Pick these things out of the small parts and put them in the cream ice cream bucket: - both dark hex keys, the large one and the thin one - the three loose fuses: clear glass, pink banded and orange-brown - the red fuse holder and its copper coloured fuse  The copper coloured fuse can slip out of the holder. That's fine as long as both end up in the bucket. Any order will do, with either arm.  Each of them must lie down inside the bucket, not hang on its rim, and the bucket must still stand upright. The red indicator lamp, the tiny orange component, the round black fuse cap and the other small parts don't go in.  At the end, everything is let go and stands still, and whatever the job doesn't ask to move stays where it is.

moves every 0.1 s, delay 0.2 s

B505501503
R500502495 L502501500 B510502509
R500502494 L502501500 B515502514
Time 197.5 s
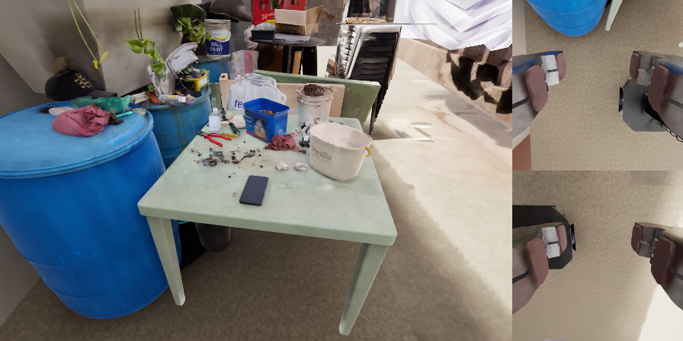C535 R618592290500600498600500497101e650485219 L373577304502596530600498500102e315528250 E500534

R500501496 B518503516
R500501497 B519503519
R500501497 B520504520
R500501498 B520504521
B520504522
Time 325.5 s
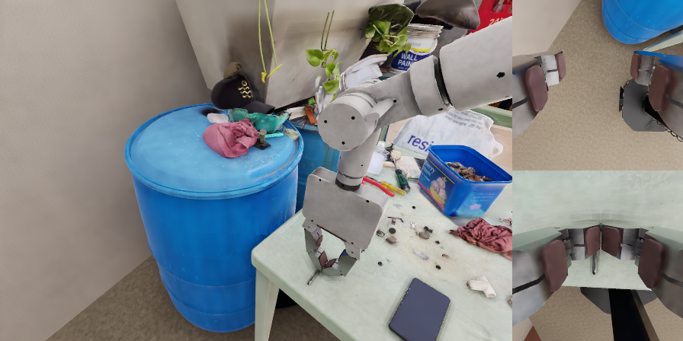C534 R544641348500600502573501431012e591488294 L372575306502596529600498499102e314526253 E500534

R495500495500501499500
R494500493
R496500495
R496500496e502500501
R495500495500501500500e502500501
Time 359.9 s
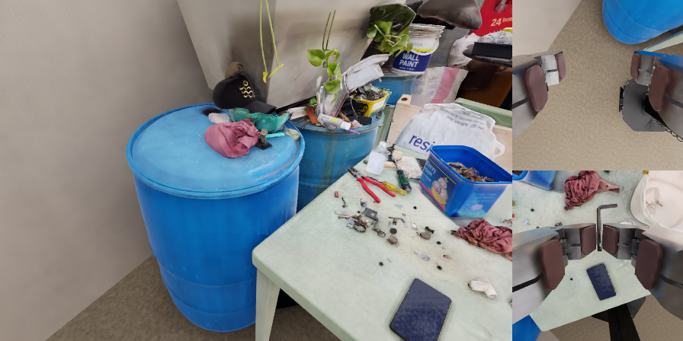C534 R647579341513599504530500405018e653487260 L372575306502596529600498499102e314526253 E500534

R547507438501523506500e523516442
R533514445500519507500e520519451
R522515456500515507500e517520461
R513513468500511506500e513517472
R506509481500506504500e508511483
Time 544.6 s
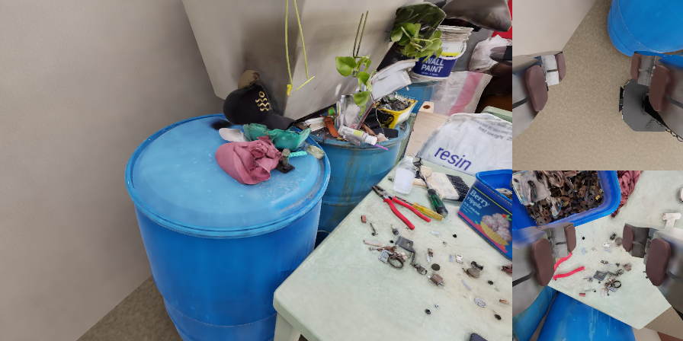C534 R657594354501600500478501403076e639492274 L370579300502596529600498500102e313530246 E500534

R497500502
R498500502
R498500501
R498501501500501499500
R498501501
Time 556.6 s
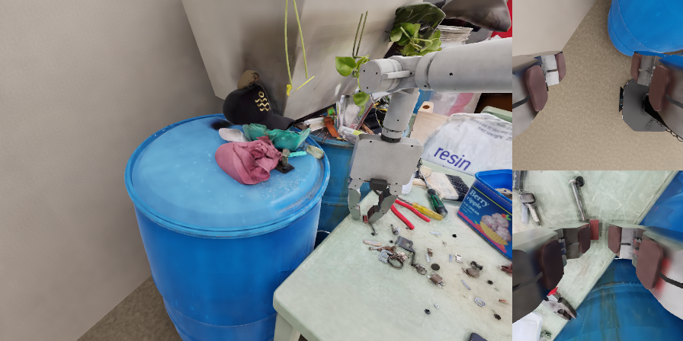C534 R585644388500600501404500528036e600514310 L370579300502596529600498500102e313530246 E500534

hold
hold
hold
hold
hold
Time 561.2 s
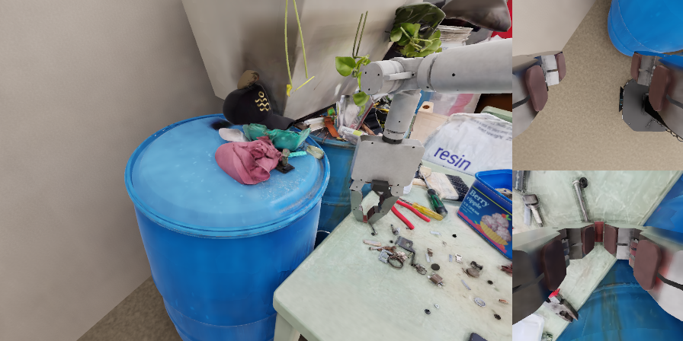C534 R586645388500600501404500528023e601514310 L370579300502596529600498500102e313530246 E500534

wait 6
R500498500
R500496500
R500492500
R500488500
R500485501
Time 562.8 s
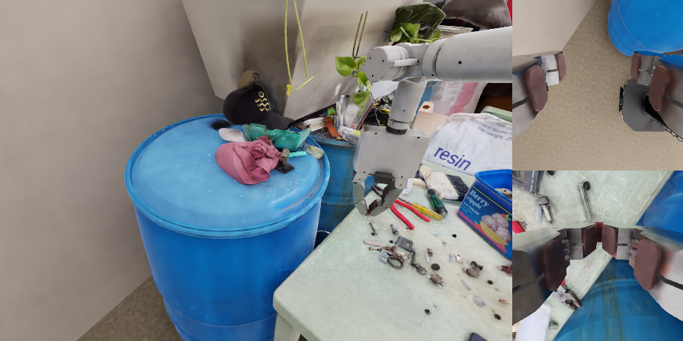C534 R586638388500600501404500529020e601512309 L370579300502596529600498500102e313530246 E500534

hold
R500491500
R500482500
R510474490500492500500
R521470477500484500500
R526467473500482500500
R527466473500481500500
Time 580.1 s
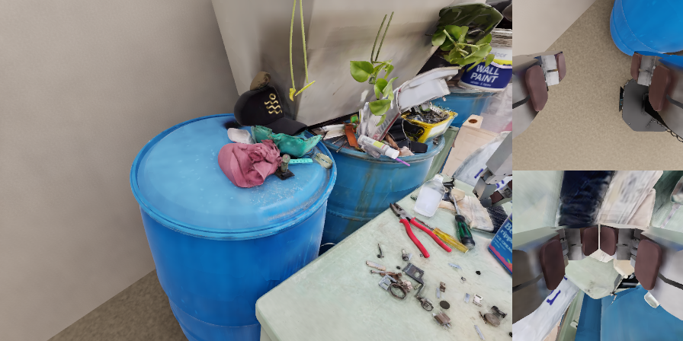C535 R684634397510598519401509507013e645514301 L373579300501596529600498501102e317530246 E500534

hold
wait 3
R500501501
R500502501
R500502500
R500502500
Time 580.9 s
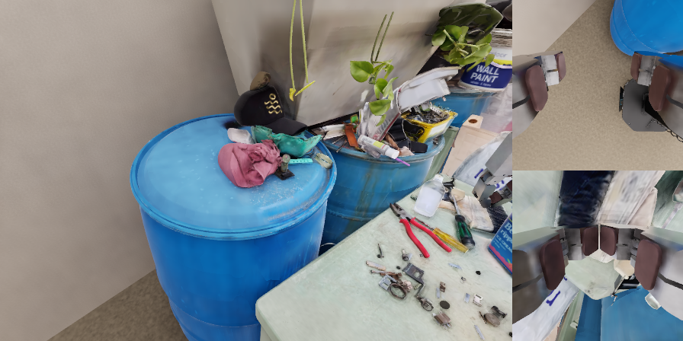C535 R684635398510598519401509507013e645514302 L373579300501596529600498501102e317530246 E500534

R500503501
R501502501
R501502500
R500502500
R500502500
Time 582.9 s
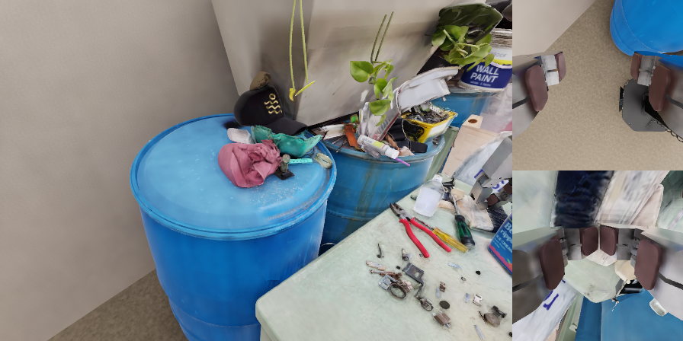C535 R685638399510598519401509506013e645516303 L373579300501596529600498501102e317530246 E500534

R499500498
R499500496500502500500
R499501495
R500501497500502500500
R500501497
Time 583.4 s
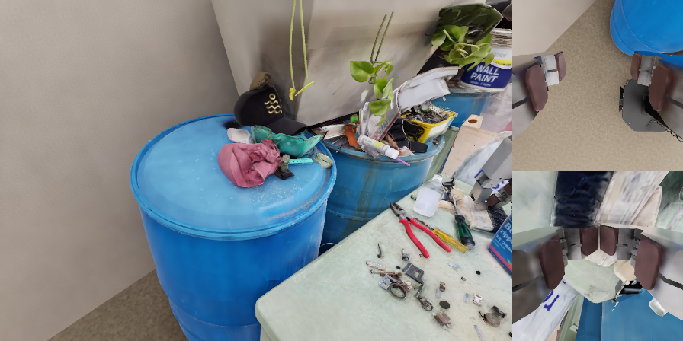C535 R684638398510598520401509508013e645515302 L373579300501596529600498501102e317530246 E500534

R499501497500502500500
R499501497
R499500497
R499500497500501500500
R500500498
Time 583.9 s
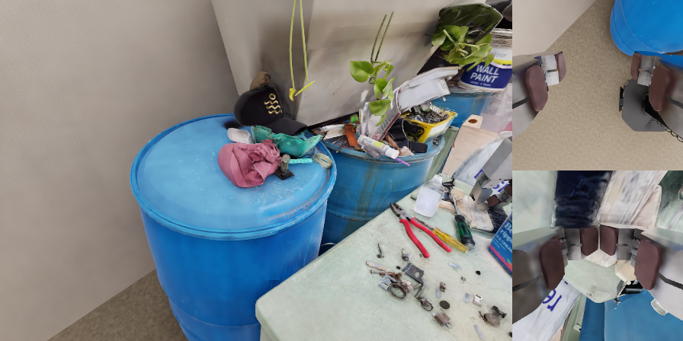C535 R684638397511597520401509510013e645513301 L373579300501596529600498501102e317530246 E500534

R500501499
R500501498500502500500
R500500497
R500500497
R499501498
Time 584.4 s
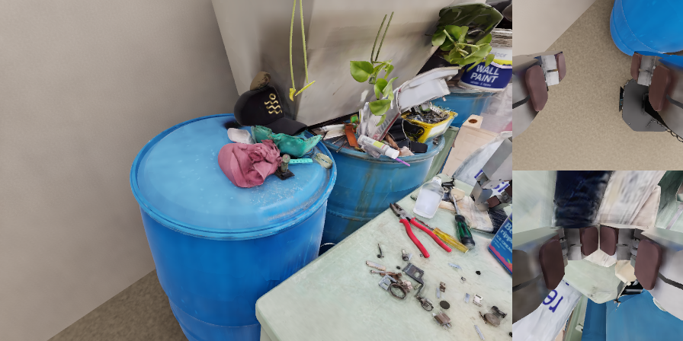C535 R684638397511597520401509512013e645512300 L373579300501596529600498501102e317530246 E500534

R499501498500502500500
R500501497
R500500497
R499500498
hold
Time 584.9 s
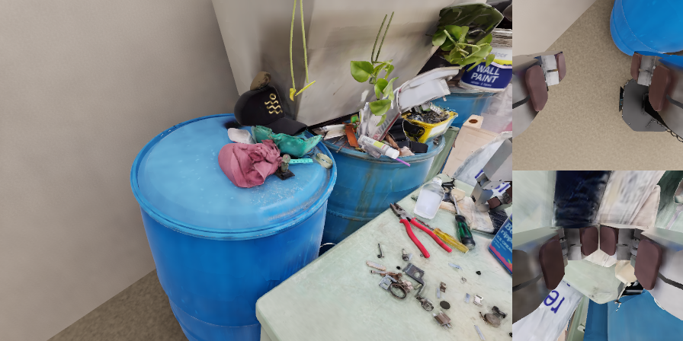C535 R684638396511597520401509514013e645511299 L373579300501596529600498501102e317530246 E500534

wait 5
R500499500
R500498501
hold
hold
hold
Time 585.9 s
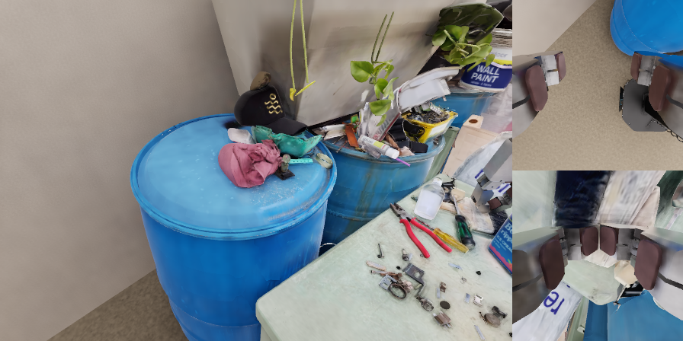C535 R684638395511597520401509514013e645511299 L373579300501596529600498501102e317530246 E500534

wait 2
R500495499
R500489499
R499483499
R498479498
R496467495500500500511
R495457492500500500511
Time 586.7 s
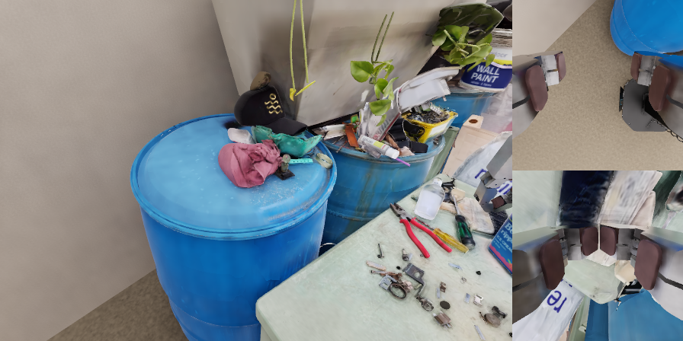C535 R683634393511598518401508515013e645509297 L373579300501596529600498501102e317530246 E500534

R494452492501499500512
R494451492500499500508
R493448491498500501515
R492447491497500502512
R487450488497500503515
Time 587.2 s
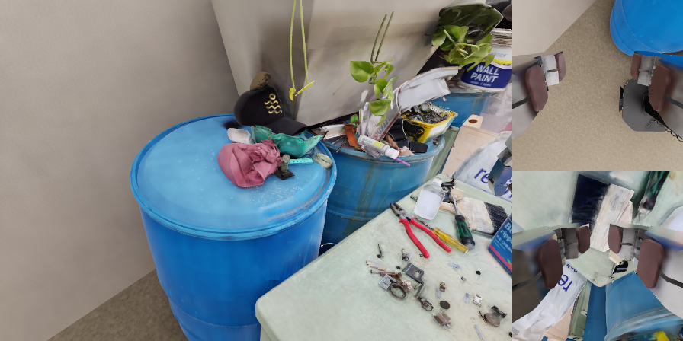C535 R680611388510598517401508515038e642502293 L373579300501596529600498501102e317530246 E500534

R483454484496500503511
R476462477496500502516
R469471472496500502512
R478481478498500502516
R487492488499500501512
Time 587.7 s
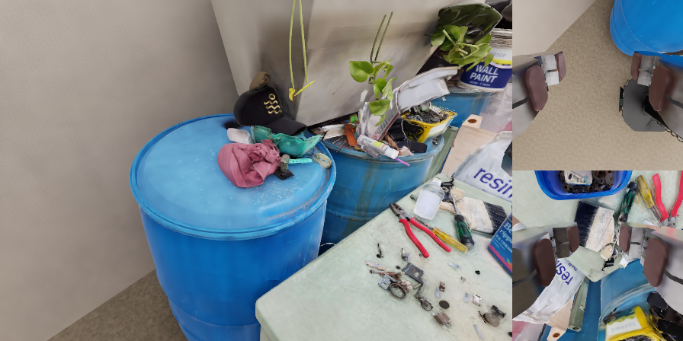C535 R671588378506599510401505514069e635501296 L373579300501596529600498501102e317530246 E500534

R490497490
R490498491
R491497490499500501500
R491497490e499496495
R491497491499500501500
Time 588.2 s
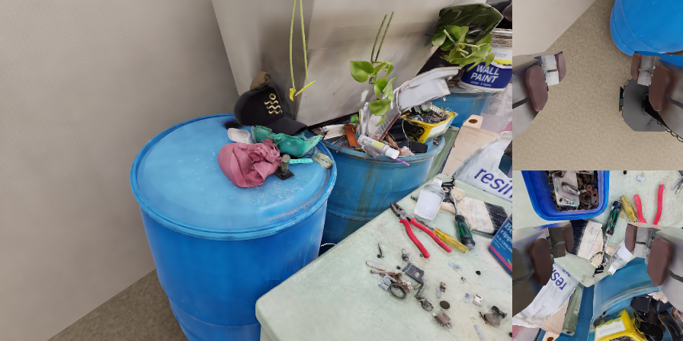C535 R664584370505600507401504514083e634494288 L373579300501596529600498501102e317530246 E500534

R493497492
R492498492499500500512
R490498490498500500512
R490497490
R491497492499500501500
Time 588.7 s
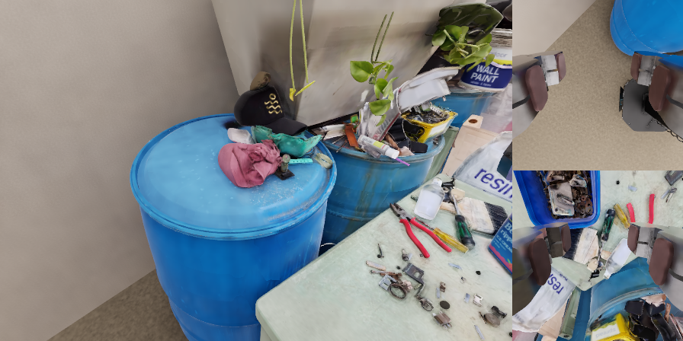C535 R659583366503600505401502514093e634492285 L373579300501596529600498501102e317530246 E500534

R492498492
R493499493e504496492
R494498493
R493498494499500501500
R494498495
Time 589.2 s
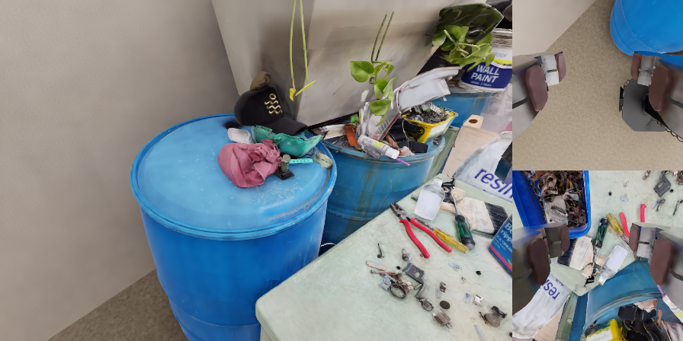C535 R654582361502600503401501514095e634489281 L373579300501596529600498501102e317530246 E500534

R495499496
R498500497
R498499498500500500507
R497499497500500500507
R496499497
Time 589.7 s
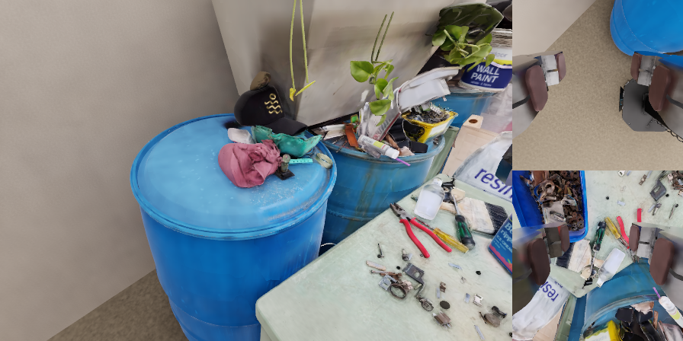C535 R653581358501600502401501514097e634488279 L373579300501596529600498501102e317530246 E500534

R497499497
R497499497499500501500
R497500498
R498500498
R498499498
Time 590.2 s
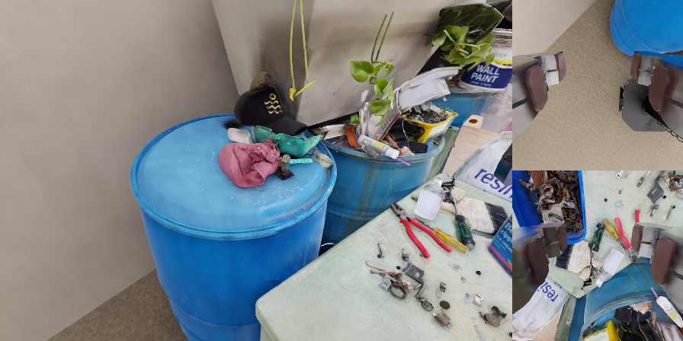C535 R651581357501600502401501514101e634487278 L373579300501596529600498501102e317530246 E500534

R498499498
R498500499
R498500499
R499500498
R498499498
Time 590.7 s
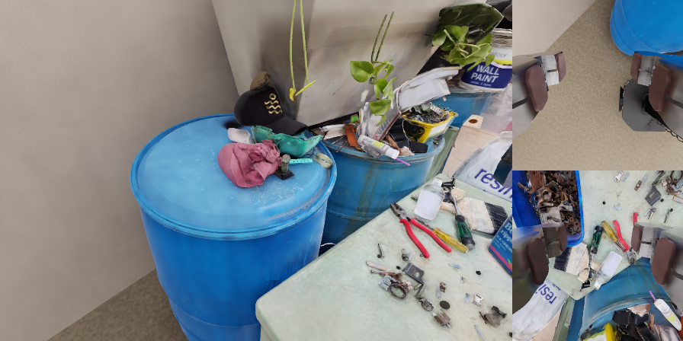C535 R650581356500600501401500514101e634487277 L373579300501596529600498501102e317530246 E500534

R498499499
R498500499
R499500498
R499499498e504502500
R498499499e504502501
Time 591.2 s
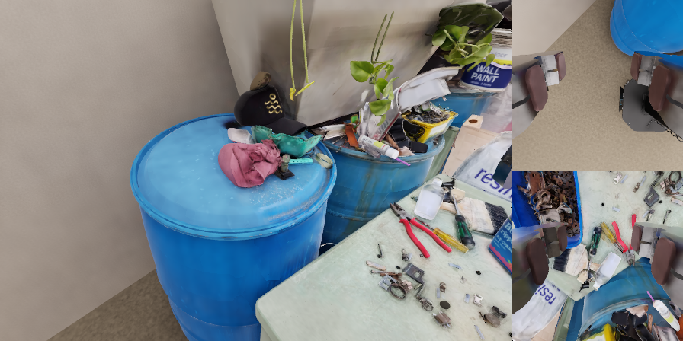C535 R649581355500600501401500514101e634487276 L373579300501596529600498501102e317530246 E500534

hold
hold
hold
hold
hold
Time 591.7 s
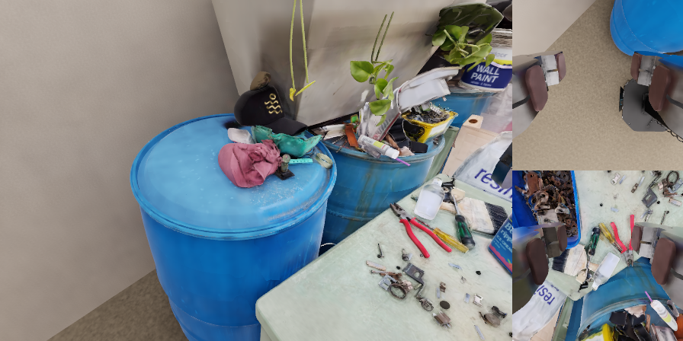C535 R648581355500600501401500513101e635486276 L373579300501596529600498501102e317530246 E500534

hold
hold
hold
hold
hold
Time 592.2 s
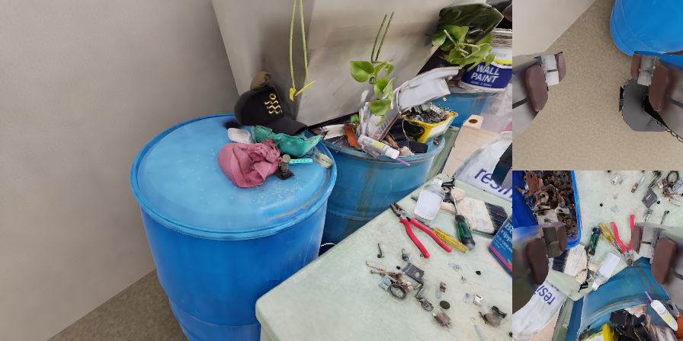C535 R648581355500600501401500514101e635486276 L373579300501596529600498501102e317530246 E500534

hold
hold
hold
hold
hold
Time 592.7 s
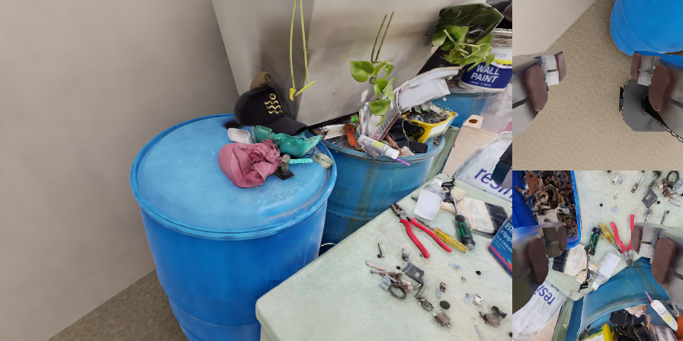C535 R648581355500600501401500514101e635486276 L373579300501596529600498501102e317530246 E500534

done
